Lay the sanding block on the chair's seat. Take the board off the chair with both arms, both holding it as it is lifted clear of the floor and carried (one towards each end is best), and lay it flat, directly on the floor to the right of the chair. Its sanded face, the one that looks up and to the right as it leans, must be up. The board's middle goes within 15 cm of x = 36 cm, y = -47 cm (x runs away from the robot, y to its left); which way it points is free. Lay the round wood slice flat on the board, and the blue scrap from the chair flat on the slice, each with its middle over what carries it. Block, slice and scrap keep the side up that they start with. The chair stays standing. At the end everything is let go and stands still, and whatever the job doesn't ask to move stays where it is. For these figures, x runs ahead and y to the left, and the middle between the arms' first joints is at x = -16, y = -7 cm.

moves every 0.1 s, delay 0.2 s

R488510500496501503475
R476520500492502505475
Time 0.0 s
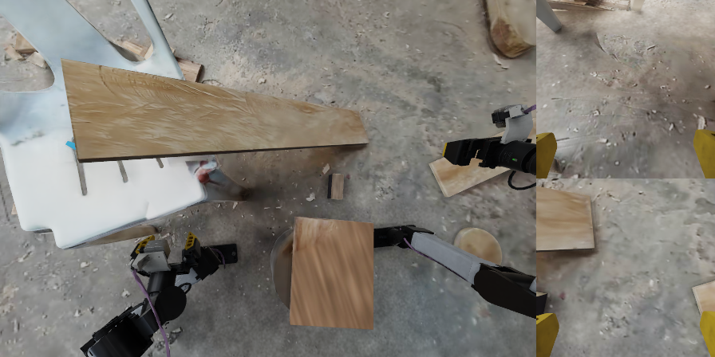C583 R638618287495589546599499513095 L445638225490556583599503509095

R457536499485503507486
R445547498480505508500
R439552494478508507500
R439553491478511504500
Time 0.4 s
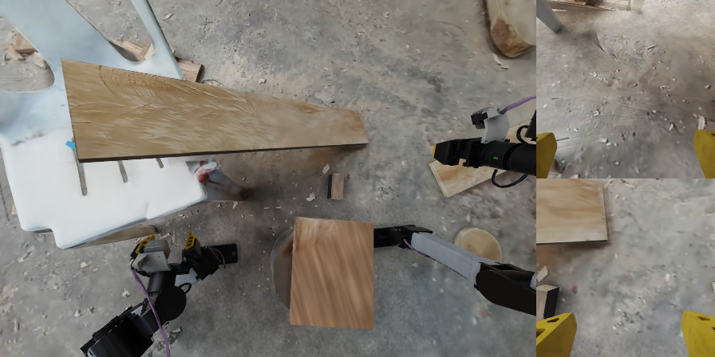C583 R626627286489594534599506514070 L445638225490556583599503509095

R440552486481513501500
R441551484483514498500
R443551480486514496500
R444551479488514494500
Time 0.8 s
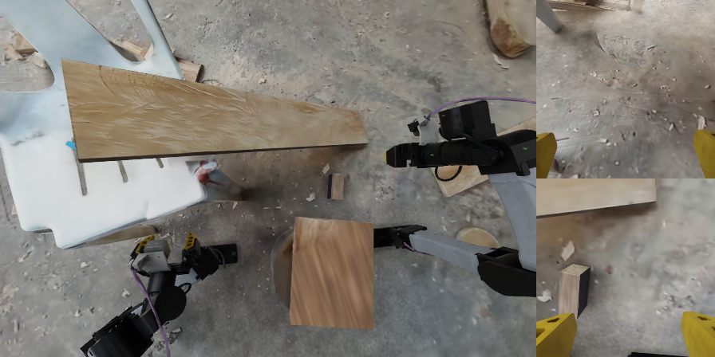C583 R605645281489599510599510508070 L445638225490556583599503509095

R449547477492513493500
R453543477495512493500
R463534481498511494500
R472527485500510495500
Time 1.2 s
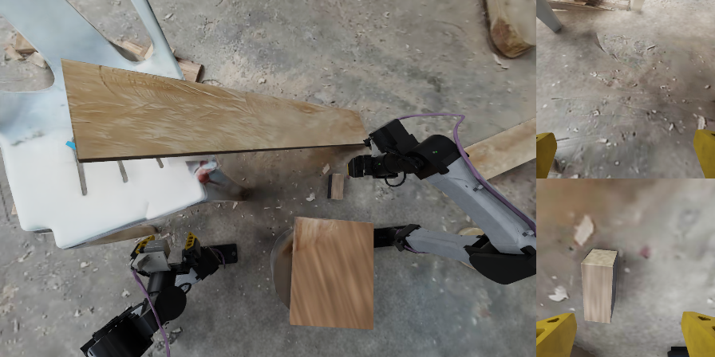C583 R586661272496600498600504501070 L445638225490556583599503509095

R486516493501508496500
R496508498501506496500
R502504500501504497500
R503503500500502497500
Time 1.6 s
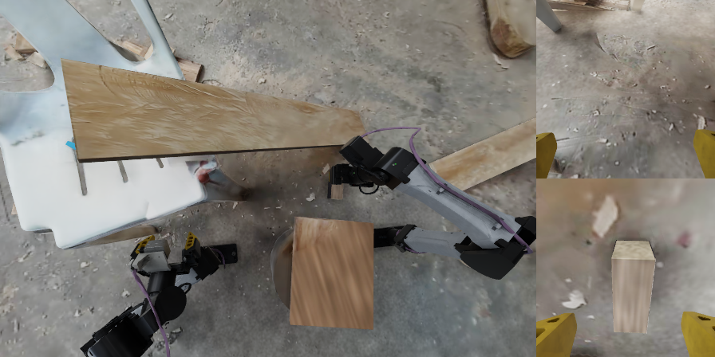C583 R578667268497600499600503495070 L445638225490556583599503509095

R504503499500501497500
R504503498499501496500
R504502498499500497500
R503502497
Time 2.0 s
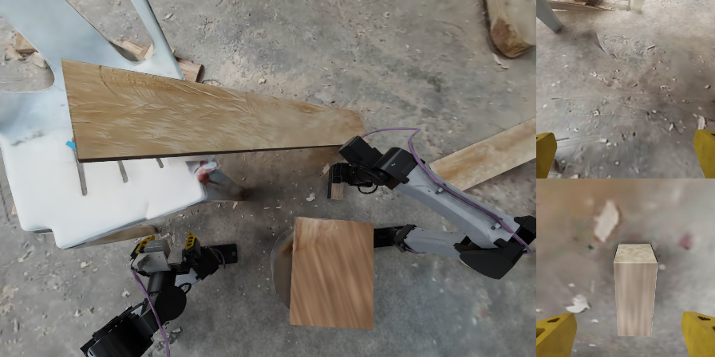C583 R578667269497600500600503492070 L445638225490556583599503509095

R503500497
R502500497
R502500498
hold
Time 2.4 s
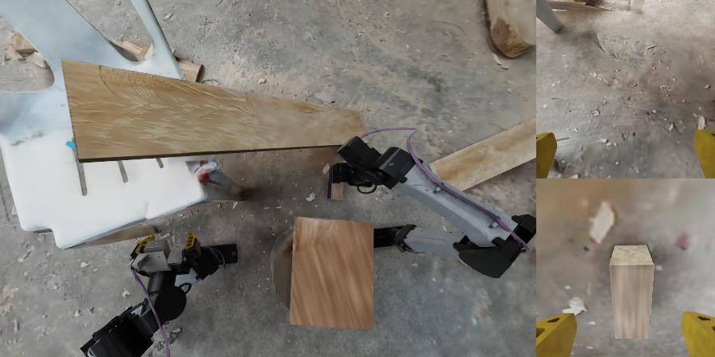C583 R579668269499600499600501492070 L445638225490556583599503509095

hold
hold
hold
R500514499
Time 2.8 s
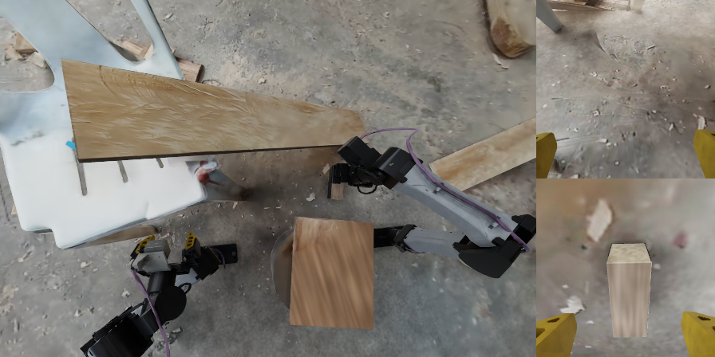C583 R579668269500600499600500492070 L445638225490556583599503509095

R501525498500501500500
R500526499
R495523504502501502500
R492520508504501503500
R492519507503501503500
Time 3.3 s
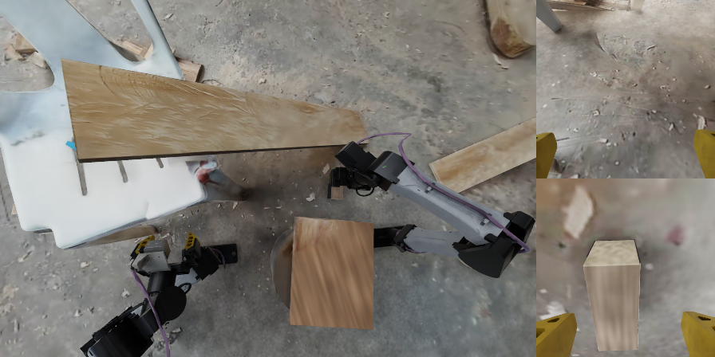C583 R581675266503600496600497492070 L445638225490556583599503509095

R493517506503501503500
R493514507503501503500
R493510506503501503500
R493510506502501502500
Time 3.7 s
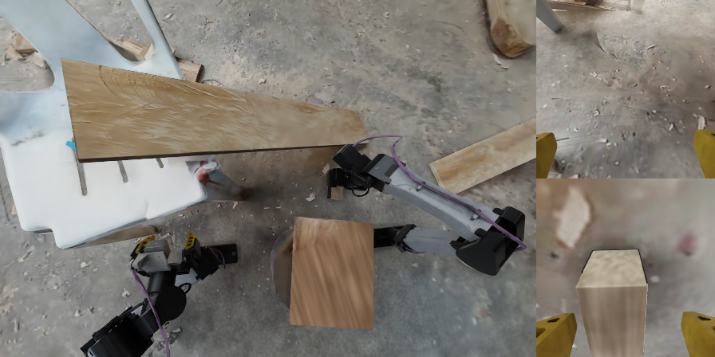C583 R581681266502600497600498492070 L445638225490556583599503509095

R494510505
R495511505
R496511504
R496507504
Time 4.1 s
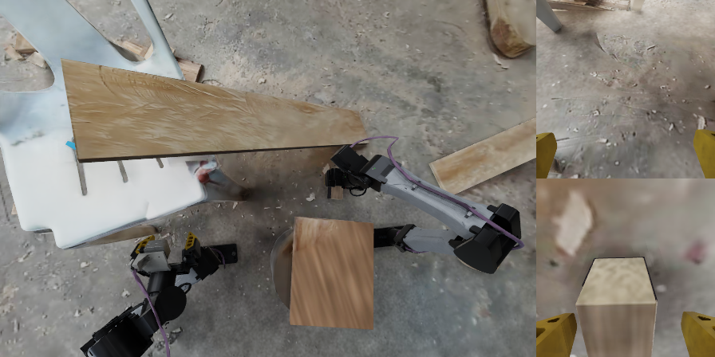C583 R580684267501600498600498492070 L445638225490556583599503509095

R496504504
R496502504
R496502504
R497502504
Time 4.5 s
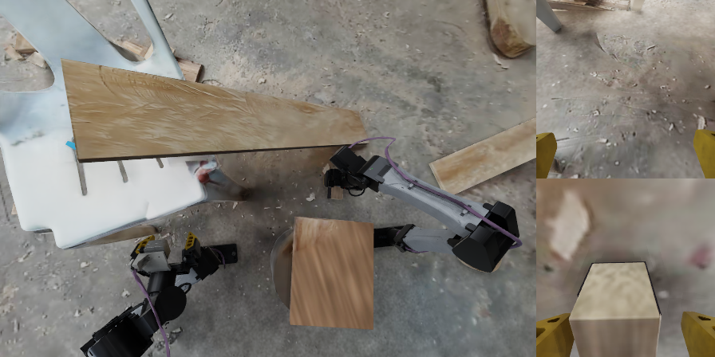C583 R580685267501600498600499492070 L445638225490556583599503509095

R497502504
R497502503
R498501502
hold
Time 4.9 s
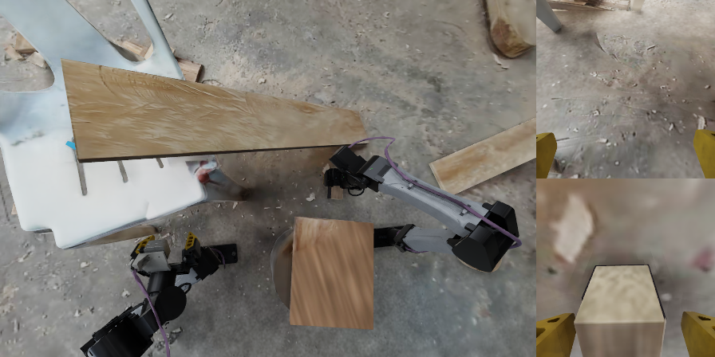C583 R580685267500600499600499492070 L445638225490556583599503509095

hold
hold
R500500500500500500460
R500500500500500500460
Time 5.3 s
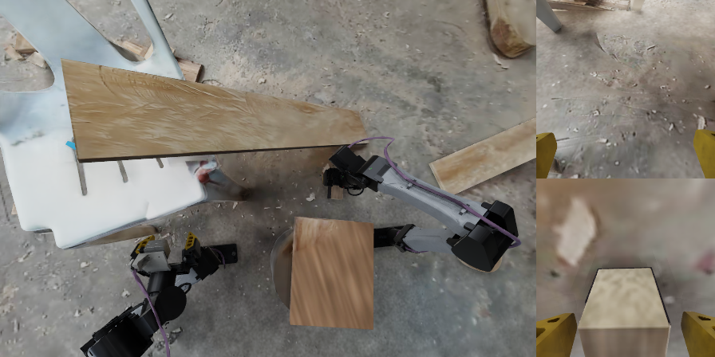C583 R579686268500600499600500491070 L445638225490556583599503509095

R500500500500500500478
R501500499500500500491
R501500500500500500491
R501500499500500500491
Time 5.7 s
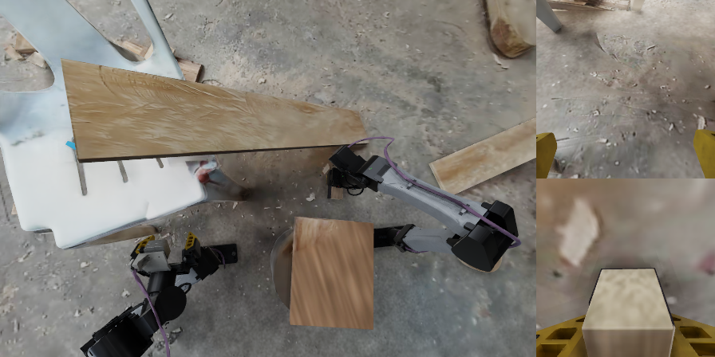C583 R579686268500600499600500491038 L445638225490556583599503509095

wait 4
R501484500 L516497503498510499476
R500468500 L532494506496519499476
R487444505504509506490 L558487508494533499487
R471423512509518513490 L578480508494543500500
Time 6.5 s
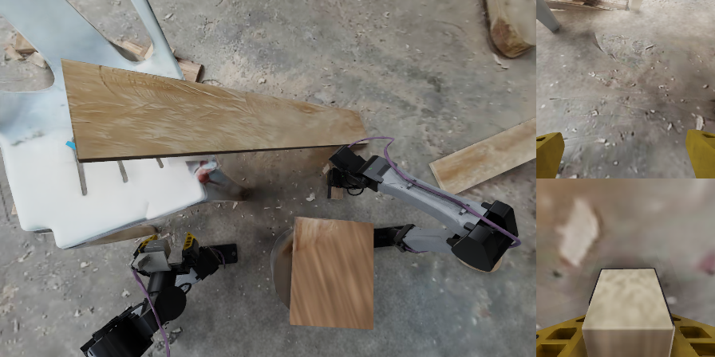C583 R580685267501600498600499491038 L448638225496557582600503504071

R456412516512526522490 L591474507496548501500
R450412514511531527490 L597470505500551502500
R451415510507533531490 L600467505505549503500
R450415509504534534490 L598465505509544503500
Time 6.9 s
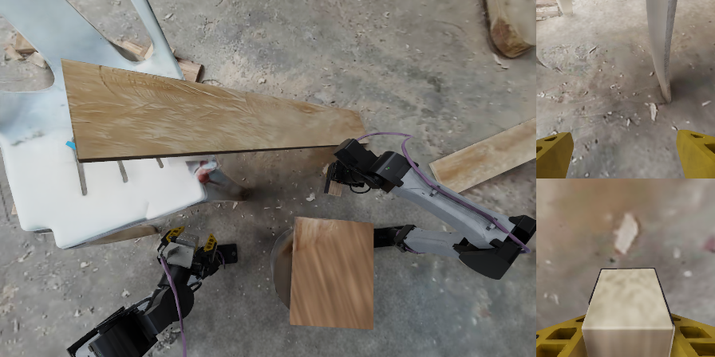C583 R569663273486598511595516473038 L471633229527563573592505462071

R453415509502531535490 L592465515514533504500
R455415511502529536490 L590463521519529504500
R463425510501524532490 L589464532524524505500
R468434509501519529490 L587463539528520505500
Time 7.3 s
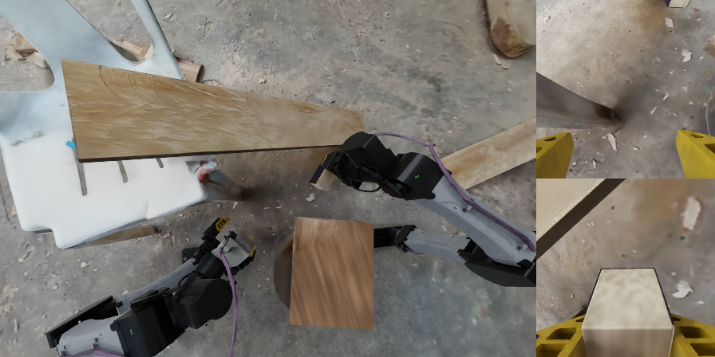C583 R556643275466591522574541447038 L499627232546563562569518430071

R477450506502512522490 L577464547531514505500
R483462504503506517490 L567463552532509504500
R488470502503502513490 L549464548530504502500
R489471502504500511490 L535463544527501501500
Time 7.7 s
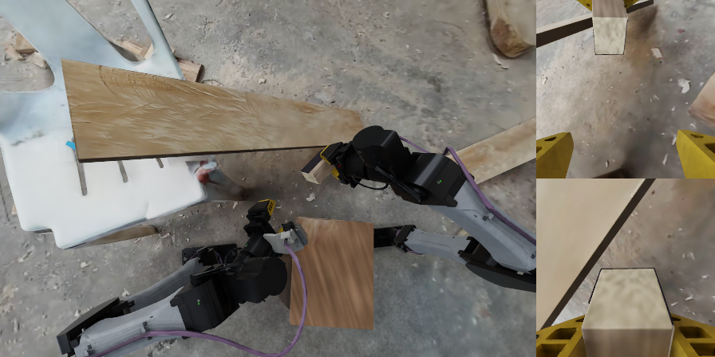C583 R551634277456586527557550435038 L524626245549557565551542425071

R489471502505499511490 L520464529520500498500
R490471502505499510490 L511469518514499496500
R491473502505499509490 L505475509509499495500
R493479501504499507490 L503480506506499496500
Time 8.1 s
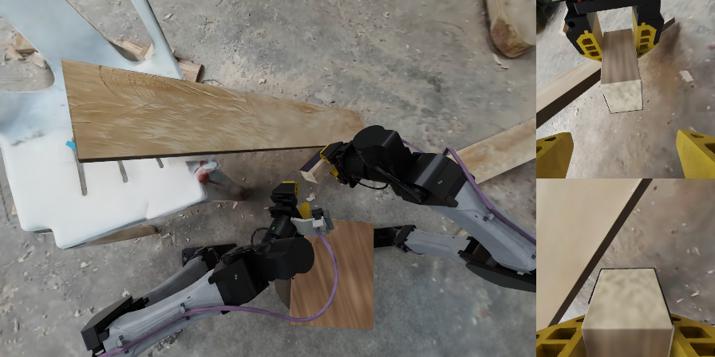C583 R550632278454584528555552434038 L532621254548546574547558433071

R496489500503499504490 L502484504504499496500
R498499500 L502485503503500496500
R499504500 L502487503502500496500
R500505500 L501491502
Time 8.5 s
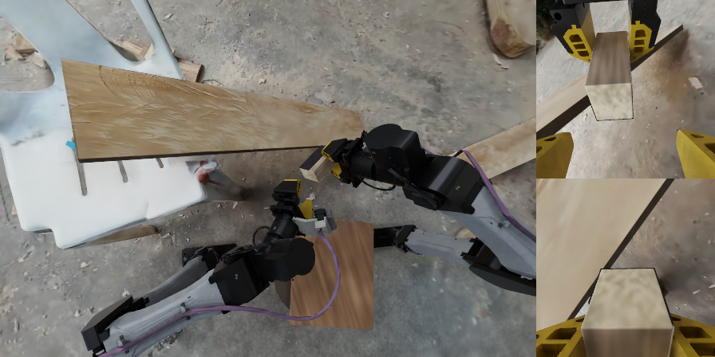C583 R548625278447579531551559437038 L533619255549543576548559435071

R500505500 L500496501
R501505500
R501505500
R501505500
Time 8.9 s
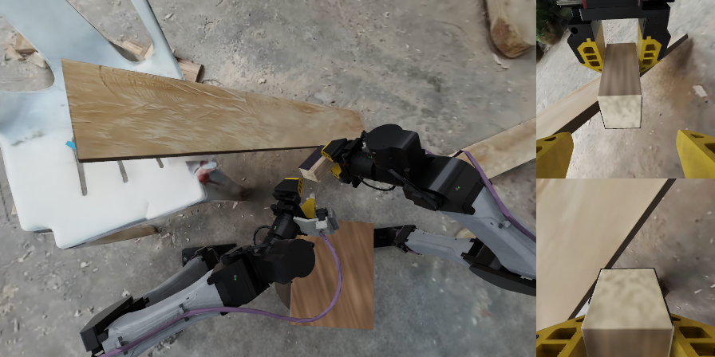C583 R548625278447579531551559437038 L533616256550540577550559437071

R501505500
R501504500
R501503501
R500502501
R500502501
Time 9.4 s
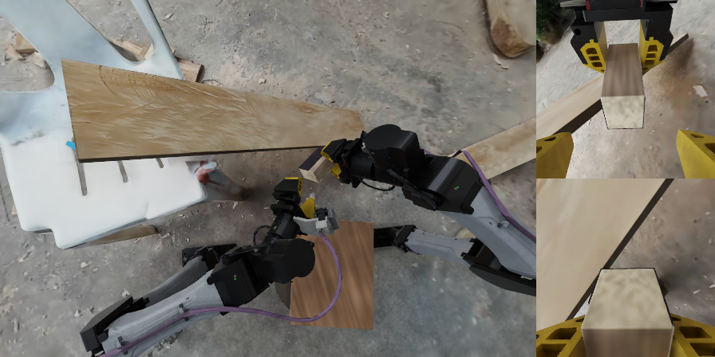C583 R548626278448579531551558437038 L533616256550540577550559436071

R500502501
R500502501
R500502501
R500502501
R500502501
R500502501
R500502501
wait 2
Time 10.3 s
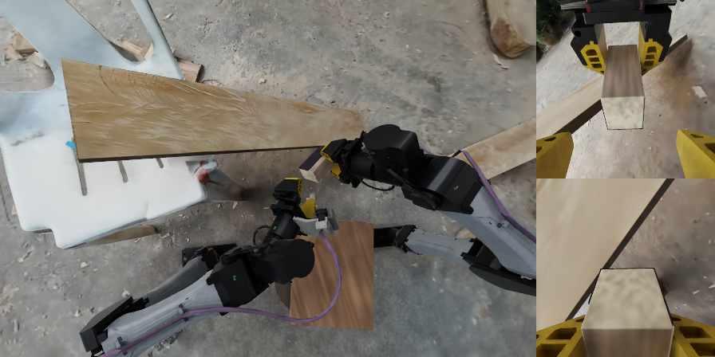C583 R548626278448580531552558437038 L533616256550540577550559436071

hold
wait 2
L507507512500501499500
L512511522500503498500
L514512522500503498500
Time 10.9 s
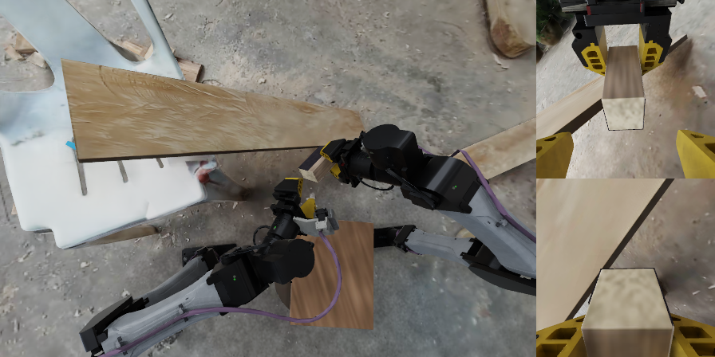C583 R548626278448580531552558437038 L533616256550540576550558436071

L519515519500504500500
L521513515501505500500
L520510515501504499500
L517508515501503499500
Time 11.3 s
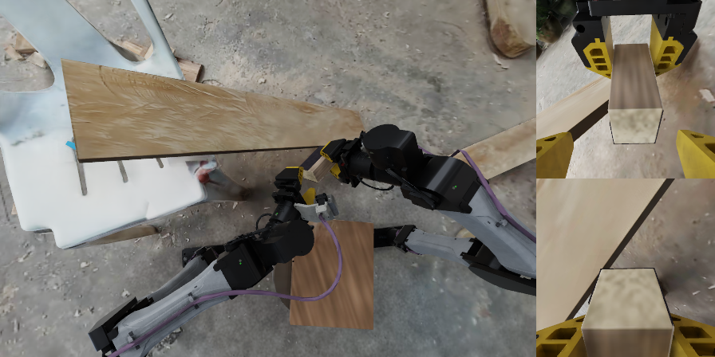C583 R548626278448580531552558437038 L535620263551541576551557436071

L515506512501503499500
L512502508502503499500
L511501508502502499500
L511500508
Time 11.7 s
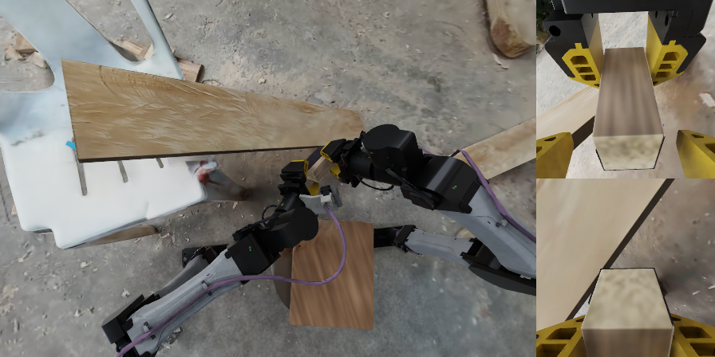C583 R548626278448580531552558437038 L538623267552541575550557434071

L512502509
L512502509
L511499509
L509496507502501498500
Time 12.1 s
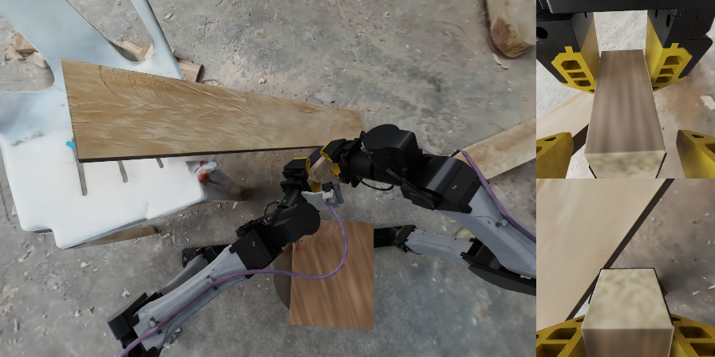C583 R548626278448580531552558437038 L540625269552542575550557434071

L508494505502501498500
L507492504503501498500
L507493503502501498500
L507493503502501499500
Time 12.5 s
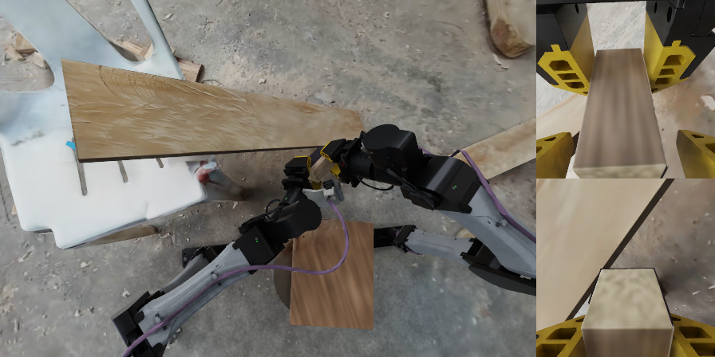C583 R548626278448580531552558437038 L540625270552542575550557434071

L507494503
L506495503
L504498501
hold
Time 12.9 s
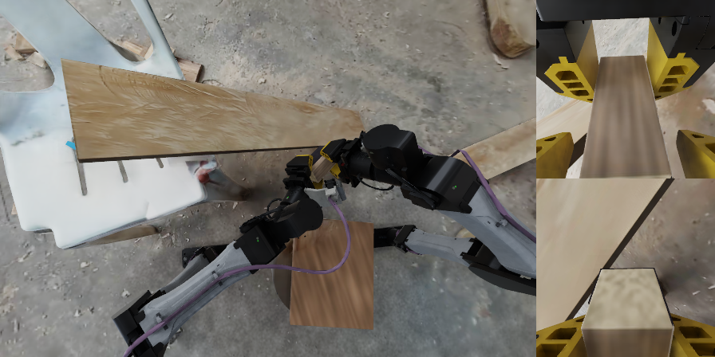C583 R548626278448580531552558437038 L542624271552540575550557435071

hold
hold
L500500500500501500460
L500500500500500500460
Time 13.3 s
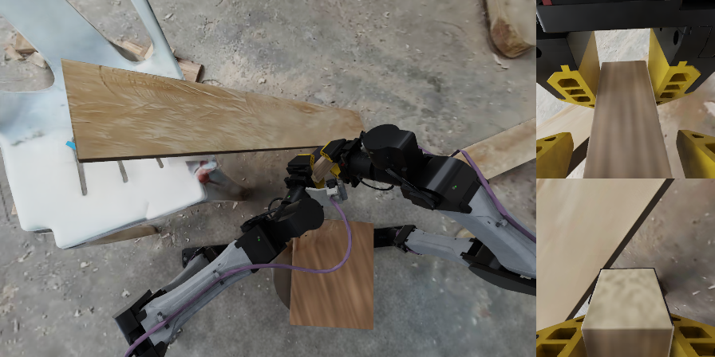C583 R548626278448580531552558437038 L542624271553540575550557435071

L500500499500500500477
L500499500500500499491
L499499501500500499491
L499499501500500499491
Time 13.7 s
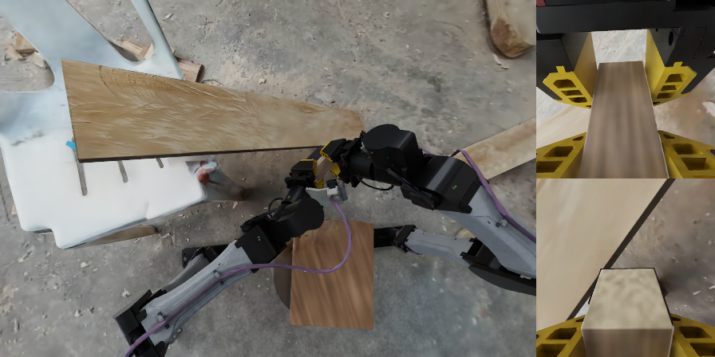C583 R548626278448580531552558437038 L542624271553540575549557434039

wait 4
R501500499499500500532
R501500499499500500532
R500500499499500500522
hold
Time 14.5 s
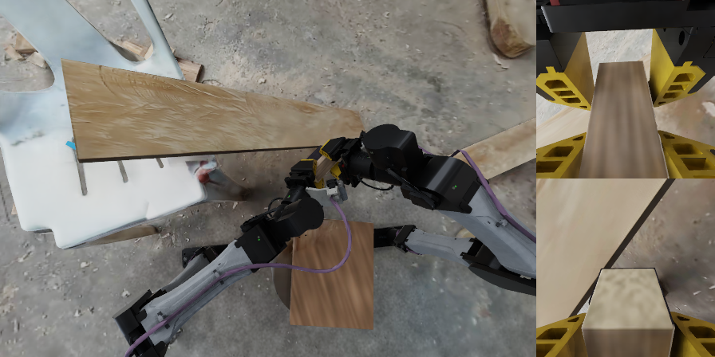C583 R548626278448580531551558437069 L542624271554540574549557434039

hold
hold
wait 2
R509486494
R518472489
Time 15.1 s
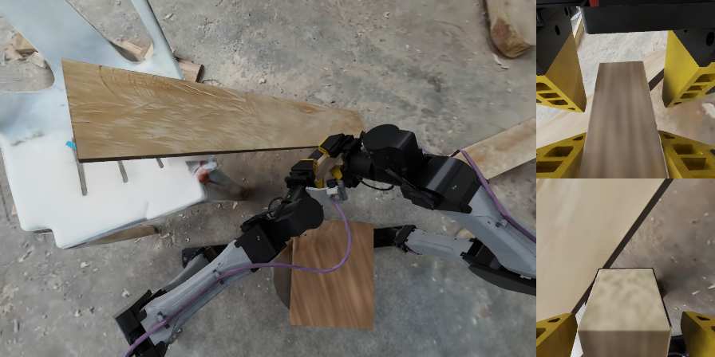C583 R548626278448580530552558437069 L542623271554540574549557434039

R528465491511494497500 L491491491501499499490
R537464493522488495500 L482481482
R537488507536481489500 L470455490503497494490
R532514521546477483500 L463434501506495489490
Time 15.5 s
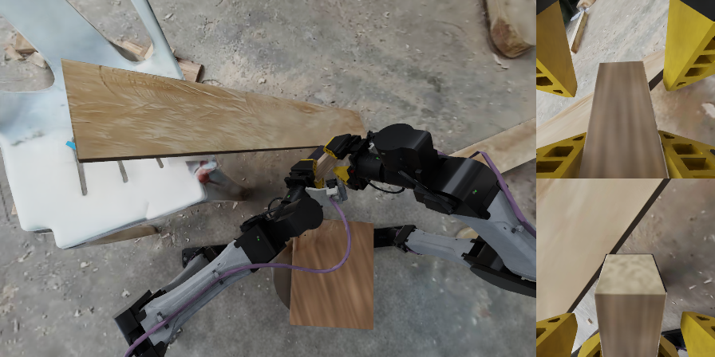C583 R552618275447578532555561443069 L541622270554539575550557434039

R523541533552474477500 L457424513507492487490
R515548541556473474500 L453420519508490486490
R514548543558472472500 L448423515508490487490
R515541542560472472500 L445429511507490489490
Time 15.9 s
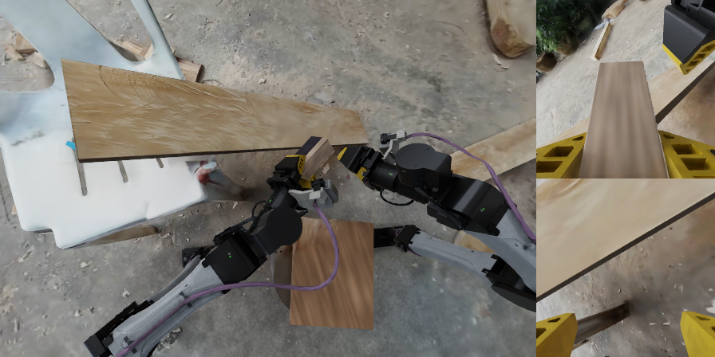C583 R564634278453574547579560484069 L527600273551525582563554445039

R518537538560473470500 L439435505507489490490
R520535533560474467500 L436439502507488490490
R521527528558477463500 L432445496506486491490
R522520526557480461500 L430448493505484491490
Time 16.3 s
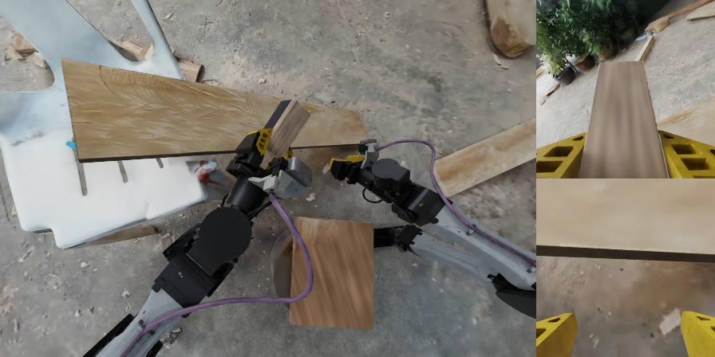C583 R572660284458565564591526533069 L507578278539509592578550462039

R520510524555485458500 L427453487505482491490
R521503522553490456500 L425459483504481491490
R515489521550496457500 L424468477502479492490
R510479520547501459500 L424473473501477491490
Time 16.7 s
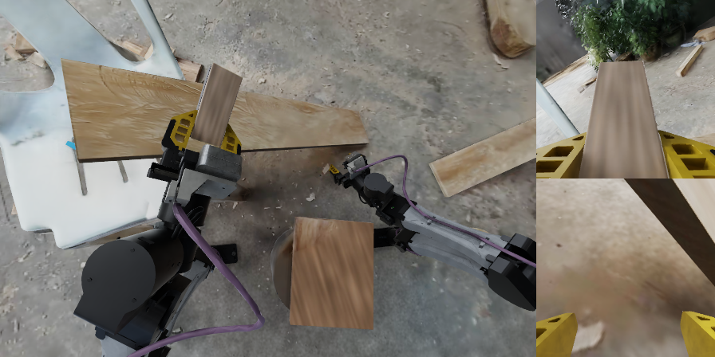C583 R581677288468551580578466553069 L481560276517497598589543486039

R503473516540504467500 L424483468499475490490
R504471513534508474500 L424492465497473488490
R505470509525508486500 L425507463493470485490
R505473506517507495500 L427518463491469481490
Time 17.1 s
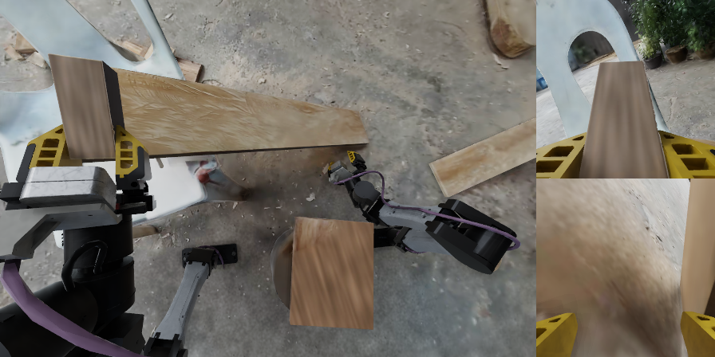C583 R582680292481531593551422537069 L452551266484492598592534518039

R505476503511505501500 L432536465489470475490
R503483502507503503500 L433552470487470471490
R502488500505502503500 L445567478486476468490
R501490500504501503500 L453575484487480466490
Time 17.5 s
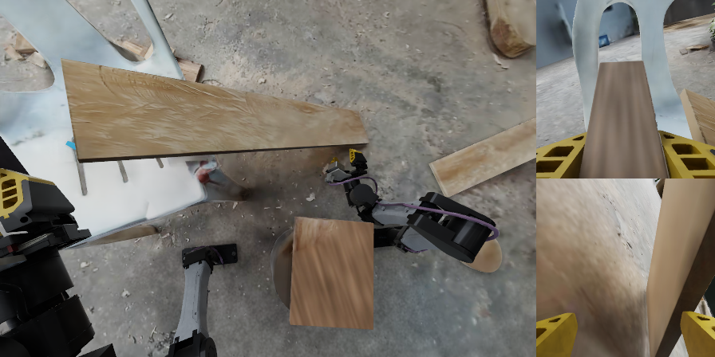C583 R583676294487522597546415525069 L427555251445502584582518554039

R501492499503501503500 L471576497490490473490
R500495499502501502500 L484572505493496481490
R501498498 L496554508496501489490
L500530506500502496490
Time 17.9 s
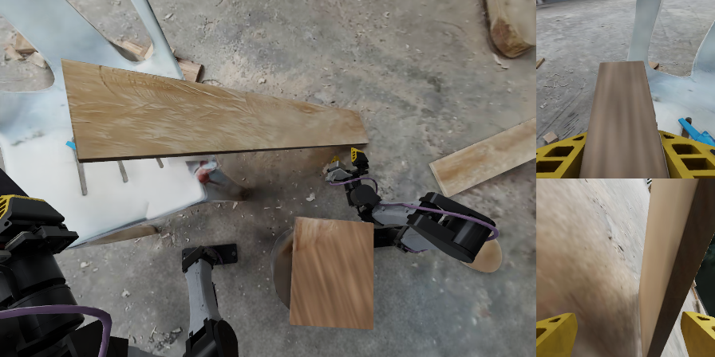C583 R583673294488518598548415521069 L412577247433528569572503569039

R501501499 L502506503504502501490
R501502499 L500509505502502501490
R501502499 L500508506
R501502499 L500505505
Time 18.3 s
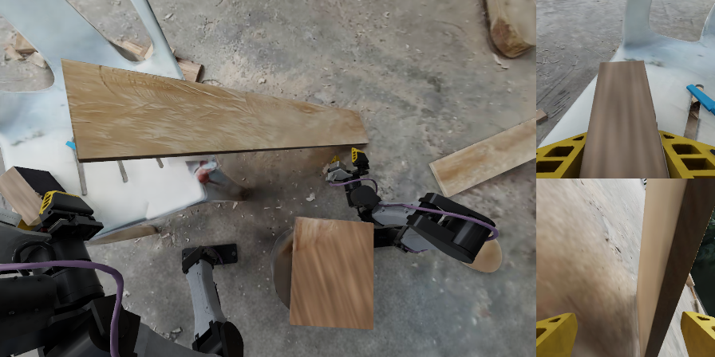C583 R583672294488517598549415521069 L413585247435530569573500569039

L499504504
L499504503
L500504504
L501504504
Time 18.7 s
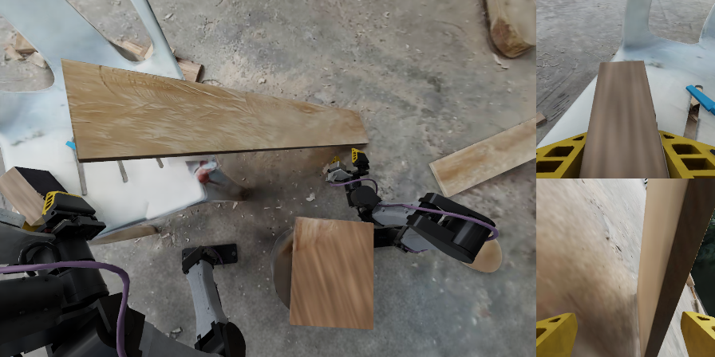C583 R583673294488517598548415521069 L413585247434529570573500568039

L500504504
L499504503
L499504502
L500504502
L500504502
L501504501
L500503501
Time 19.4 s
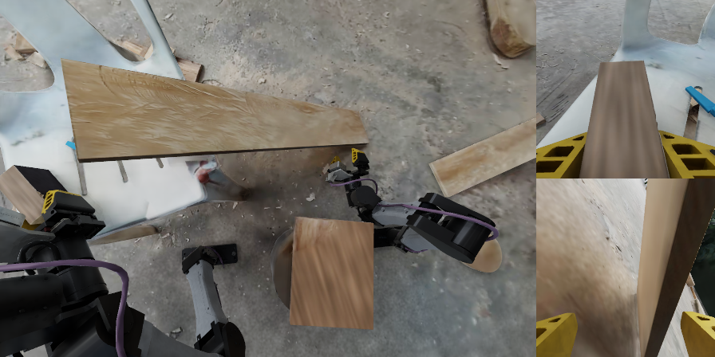C583 R583673294488518598548415521069 L413586248435529570573500568039

L500503500
L500503500
L500503500
L500503501
L500503501
L501503501
L500503500
L500503500
L500503500
L501503501
L501503501
L500503500
L500503500499500499533
L500502500499500499533
L500501500500500500522
L500495496
L501491494503498503500
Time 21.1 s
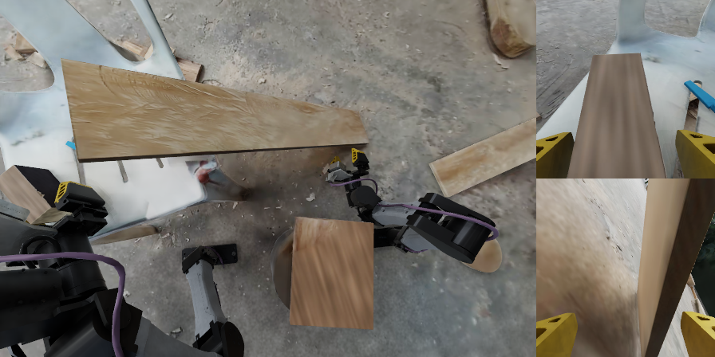C583 R583673294488518598548415521069 L412589250437533570574499567070

L501490495503498503500
L500491496502498503500
L499493497502498502500
L508489488
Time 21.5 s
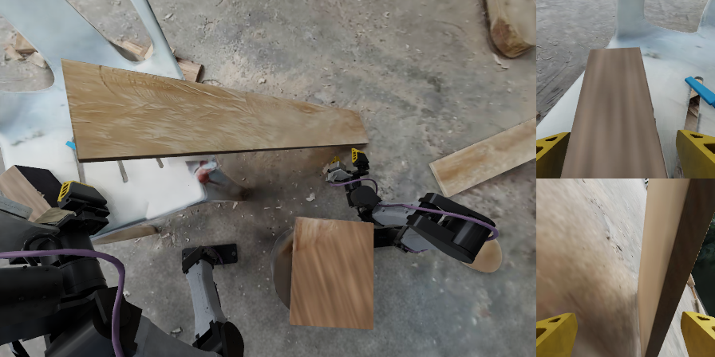C583 R583673294488518598548415521069 L413589249437532571574499567070

L519484477
L538476472507505495500
L553471472512510489500
L560478491520519477500
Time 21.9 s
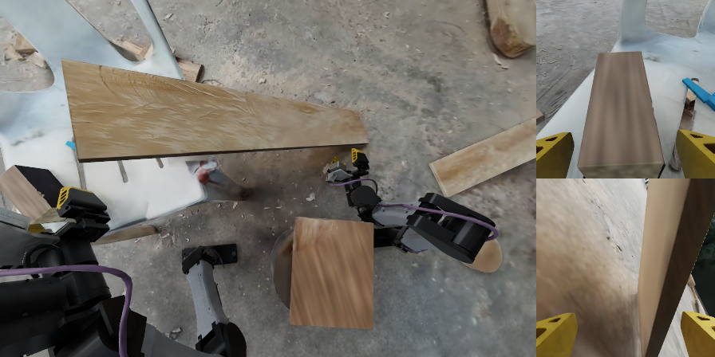C583 R583673294488518598548415521069 L416584244436529571574499567070

L559491511525525466500
L547507532524530455500
L541511542522534449500
L531505542520534450500
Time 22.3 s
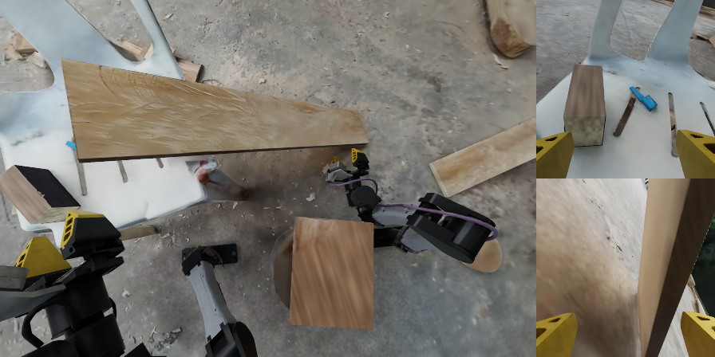C583 R583673294488518598548415521069 L433576242456521587581469549070

L525499542518534452500
L517498536513531460500
L514498528510528468500
L511495516507519480500
